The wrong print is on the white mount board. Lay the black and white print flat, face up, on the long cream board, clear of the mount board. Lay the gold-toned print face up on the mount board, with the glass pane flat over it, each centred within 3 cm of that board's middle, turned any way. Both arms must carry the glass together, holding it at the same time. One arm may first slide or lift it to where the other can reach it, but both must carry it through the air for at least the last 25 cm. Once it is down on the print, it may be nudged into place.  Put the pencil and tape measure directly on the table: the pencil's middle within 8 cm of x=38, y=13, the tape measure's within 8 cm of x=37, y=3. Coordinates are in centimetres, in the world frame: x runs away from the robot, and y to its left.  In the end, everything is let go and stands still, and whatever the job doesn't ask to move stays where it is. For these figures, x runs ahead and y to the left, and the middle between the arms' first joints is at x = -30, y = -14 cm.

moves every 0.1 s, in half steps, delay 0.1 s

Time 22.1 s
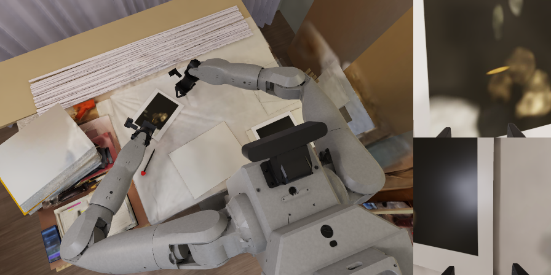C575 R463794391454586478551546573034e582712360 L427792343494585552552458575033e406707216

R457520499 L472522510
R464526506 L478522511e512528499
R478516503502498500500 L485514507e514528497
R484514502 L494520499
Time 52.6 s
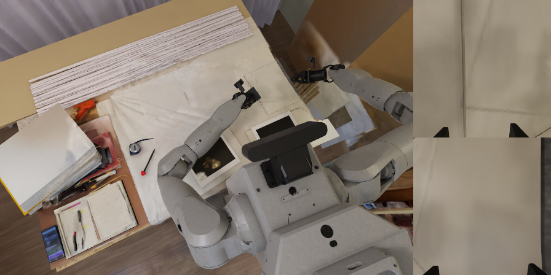C575 R623793416424563518565569532052e692697320 L567789388548575546568435535035e470753282

R519504529501502504500 L534494531
R516508525 L529502530
R521514528 L522510534500502500500
R518510525 L525502527
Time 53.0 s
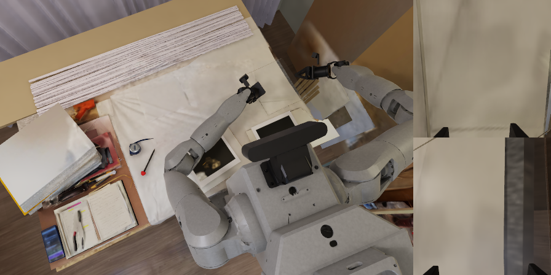C575 R628794422424561520564570532052e689700322 L574789395550574546567434534035e477752287

R510510518 L523502521
R507512513e488522503 L516504517
R502514508e488522503 L511508514
R503516503 L509508512
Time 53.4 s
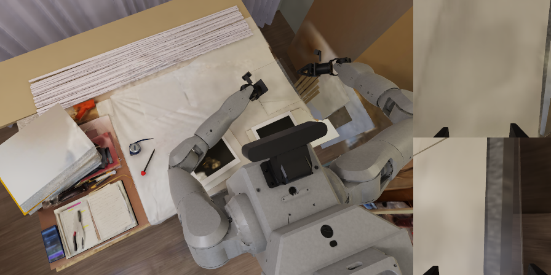C575 R631793427423561521564569533052e687703324 L578790398551573545566433534035e481751290

R507526496 L509506512
R506520501 L511504512
R505516503 L511502512
R502512500 L506500507
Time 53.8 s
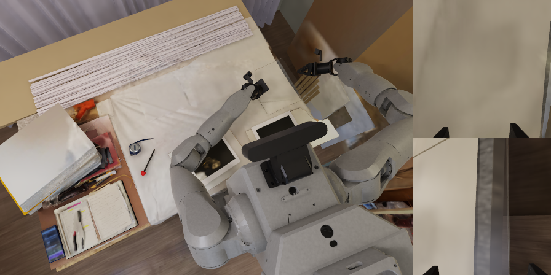C575 R633796428423561521564570532052e685706325 L579792400551573545566433534035e483751291

R497510497 L503498503
R495504497
R495504497
R497506497
R497506495
R497506495
R497506495
R497506495
R497506495
R499504496
R500504498
R498504498
R497504497
R497504497
R497504497
R497504497
R497504497
hold
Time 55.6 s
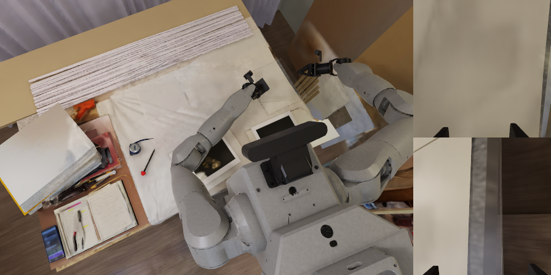C575 R633797428424561520564570532052e685706325 L580792401551573545567433533035e484751292

hold
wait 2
R493520497500502502500
R486538493
R477550491
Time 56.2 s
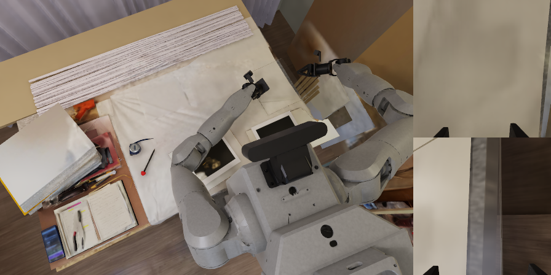C575 R632798428423561521564570532052e684707326 L580792401551573545567433533035e484751292

R478558484
R477544487
R477528489
R479514490500502500496
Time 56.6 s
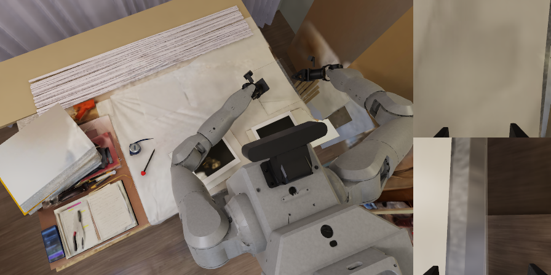C575 R628808426423561520564570532052e681712326 L580792401551573545567433533035e484751292

R481506490
R488502492500500500490
R495498497502500500493
R502498502502502500460
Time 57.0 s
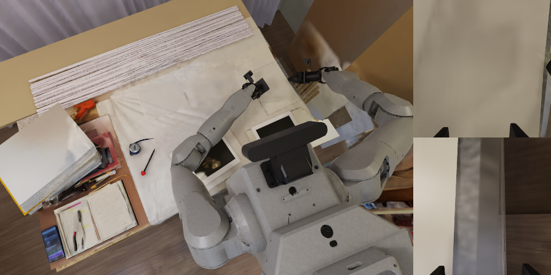C575 R623809424423560520563571532041e681713326 L580792401551573545567433533035e484751292

R505500503500502498460
R510508500501500494468
R513510501502500491469
R513512501502500491469
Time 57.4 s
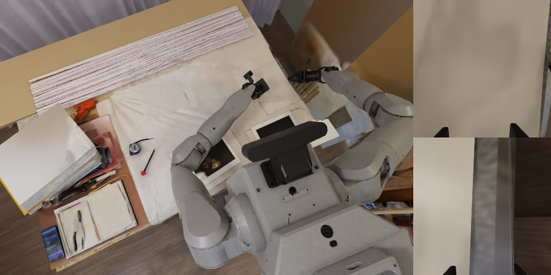C575 R622807424421558520561573531032e681713326 L580792401551573545567433533035e484751292

R513512501503500493469
R515508503503500493490 L500502502
R519504504502500491490 L500504502
R526500506502500491490 L504506501
R531496510501500494490 L509508502
R542498515503502493490 L511512504
R551506517502502491471 L511514504
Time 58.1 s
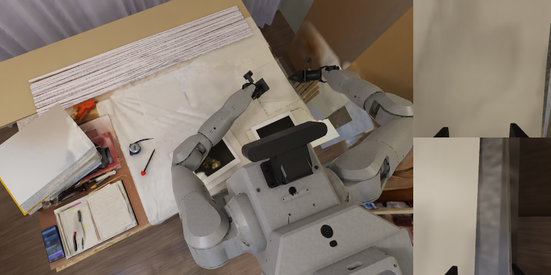C575 R623806424420557519560574531030e681712326 L580793402551573545567433533036e485750292

R555510518504502489471 L511514504
R553512519504502489472 L509514504
R549514516502502489490 L509514504
R550518513502502489490 L511514504500502500500
